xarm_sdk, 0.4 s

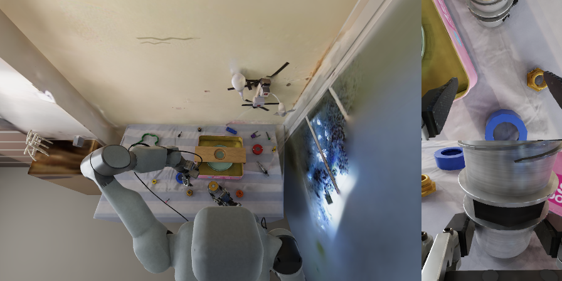R 316 32 24, 68 64 -34, 69 -73 0, 56. L 350 134 110, -11 -30 -95, -92 39 -1, 84. Camera 36 25 1293, 43 1 -90, 0 -100 -1
right.set_servo_cartesian([316.0, 31.9, 23.7, 180.0, -69.9, 43.3])
right.set_gripper_position(473)
left.set_servo_cartesian([350.4, 133.8, 110.3, -179.2, -18.4, -113.1])
left.set_gripper_position(710)

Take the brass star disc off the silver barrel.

right.set_servo_cartesian([316.0, 31.9, 23.6, 180.1, -69.9, 43.2])
right.set_gripper_position(358)
left.set_servo_cartesian([325.9, 65.2, 151.2, -179.8, -30.3, -107.9])
left.set_gripper_position(708)
